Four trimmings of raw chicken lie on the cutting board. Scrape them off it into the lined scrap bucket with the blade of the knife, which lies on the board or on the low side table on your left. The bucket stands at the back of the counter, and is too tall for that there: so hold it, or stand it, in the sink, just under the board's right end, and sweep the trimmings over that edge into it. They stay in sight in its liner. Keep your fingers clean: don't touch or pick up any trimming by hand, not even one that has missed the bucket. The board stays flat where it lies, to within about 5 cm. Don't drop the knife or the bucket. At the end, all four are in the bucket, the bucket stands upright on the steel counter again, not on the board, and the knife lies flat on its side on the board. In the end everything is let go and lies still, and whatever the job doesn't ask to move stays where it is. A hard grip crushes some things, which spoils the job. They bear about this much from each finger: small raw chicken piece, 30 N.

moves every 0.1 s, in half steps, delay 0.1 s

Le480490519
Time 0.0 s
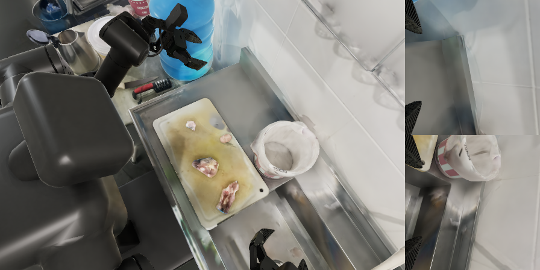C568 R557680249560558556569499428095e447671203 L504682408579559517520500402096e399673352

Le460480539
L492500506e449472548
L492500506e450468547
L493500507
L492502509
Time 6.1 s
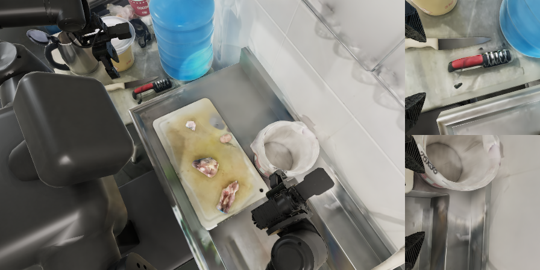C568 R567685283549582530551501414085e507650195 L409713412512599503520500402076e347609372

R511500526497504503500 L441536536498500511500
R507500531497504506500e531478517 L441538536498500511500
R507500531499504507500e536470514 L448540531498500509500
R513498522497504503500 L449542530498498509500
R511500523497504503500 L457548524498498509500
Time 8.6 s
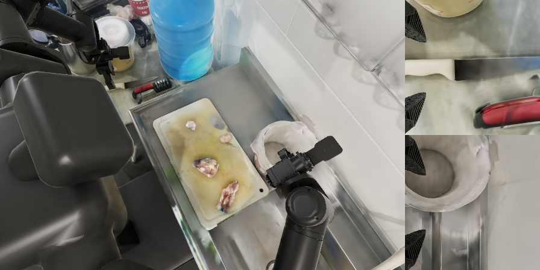C568 R574692300544587523546500411080e523638208 L388758428501600500521500402076e370618391

R501496501
hold
hold
hold
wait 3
R509518505 L496510502500498503487
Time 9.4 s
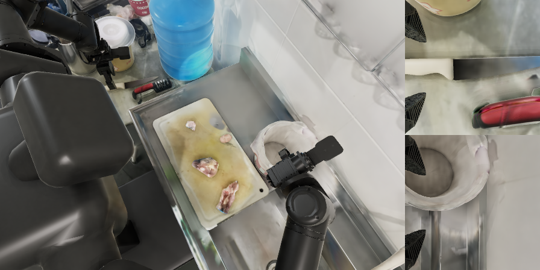C568 R574691300544587523546500411080e523637208 L388758427501600500521500402076e369619390

R516536509 L493518502500498503487
R519548509499502501493 L501520501500498497482
R516548509497500503493 L503518503500498497488
R518548510499500501481 L501518501500498500487
R522544512500500500484 L504516501500500500492
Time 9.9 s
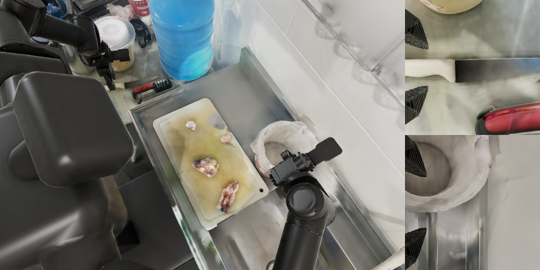C568 R578700302544587523546500411074e523639211 L386762428500600500522500402057e368625387

R519546512499500501472 L507516501501500499489
R519546512499500501479 L504516501501500499492
R512526508500500500460 L503510500500500500460
R503510503500502500460 L501502501500498500460
R500502500500500500460 L503500503500500500463
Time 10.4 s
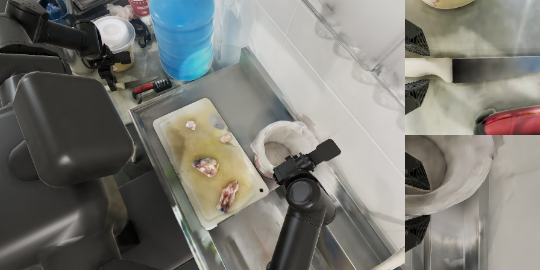C568 R583709304544587523546500411033e523640215 L387766427500600500522500402035e368629386

R499502499499500501475 L501500501500500500469
R500502497499500501489 L501500501501500499469
R500504497499500499491 L500500500501500499469
R500504497500500500491
R500504497499500501491
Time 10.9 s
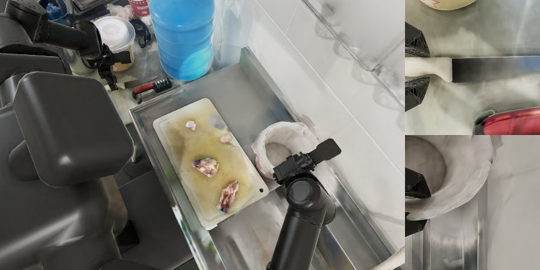C568 R583708305544587523546500411010e523640216 L387766428500600500522500402032e368628386

R500480494 L501482499
R500454494 L501466499
R505436497 L500442503
R511430499503500497492 L494440500
R510450504503500497492 L490456499
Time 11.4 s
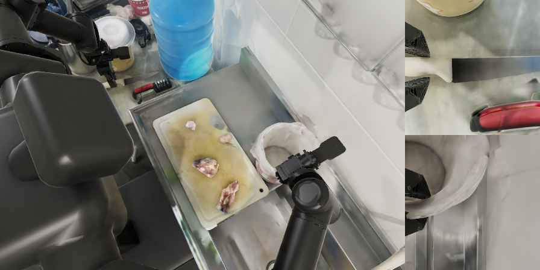C568 R582702303543588521546499411009e524638215 L389758428502600501523501403032e369620389

R507474507503500497492 L485482489e483490492
R503490505e496506502 L491494492e481504488
R503490505 L501498496
R499492507 L510498501
R500494506
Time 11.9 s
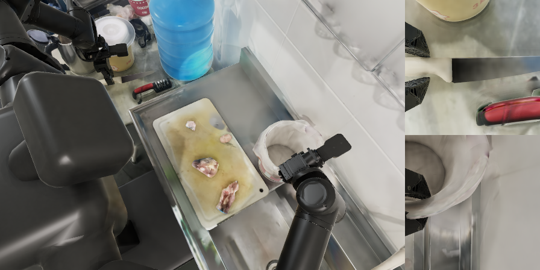C568 R583698303544587522546499411009e525637215 L387754428500600500522500402032e368615390

R502494504
R503494503
R503494503
hold
hold
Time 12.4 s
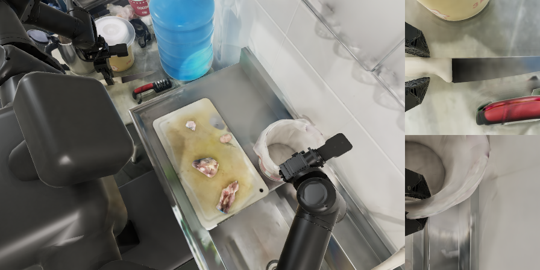C568 R583697303544587522546499411009e525637215 L387754427500600500522500402032e367614390

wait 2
R504502487 L501470499497498500490
R506504476 L503440497496498499490
R511506467 L501428499496498499490
R509506466 L498430496
R508506464 L501428499496498499490
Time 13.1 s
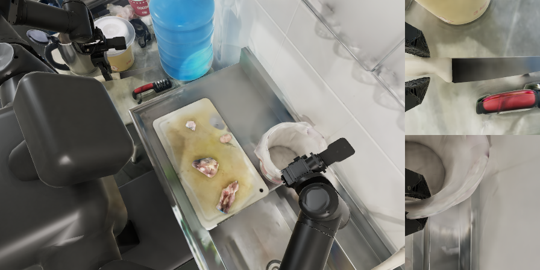C568 R584697300544587523546500411009e524637212 L388743427500600497522497403032e360612385

R508504464 L501430496
R507504463 L500428497496498499490
R505502461 L501426493
R502504464 L500434497496498499490
R502502459 L505438486494498497490
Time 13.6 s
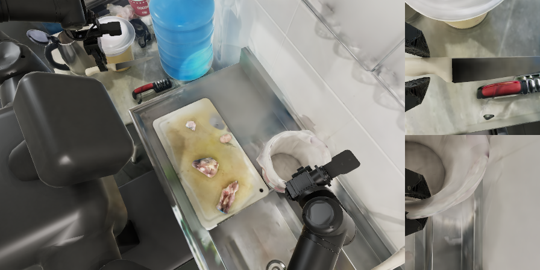C568 R586698292544587523546500411009e523635206 L389725426502600493523493403032e353608379

R502502453 L509436478493498499490
R504502466 L508460485
R502504464 L515472481494500500490
R501502460 L518470462490498499490
R504502447 L533474449487498496490e495510493
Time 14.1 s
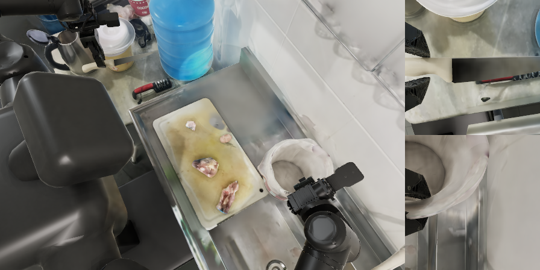C568 R586698284544587523547500411009e522634199 L392714420503599487524486404032e350605377

R504502447 L537486444487498496490e499516499
R503502446e484494464 L545492441487498496490
R504502445e481494464 L543492440486498498490
R503504449 L543494440486498498490
R503504446 L542494441487498496490
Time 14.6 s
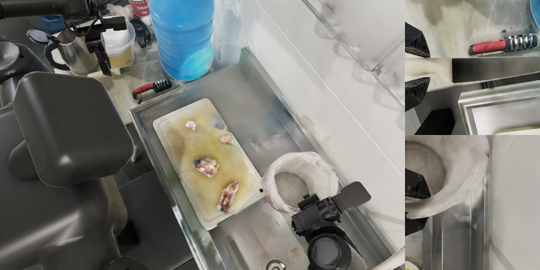C568 R587698273544587523546500411009e518631190 L402710406506597475526474407032e351607377

R503504446 L542494441487498496490
R504502445 L543494440484498497490
R503502449 L545492441484498497490
R503504449 L544492442487498496490
R500508452 L542492441487498496490e516500515
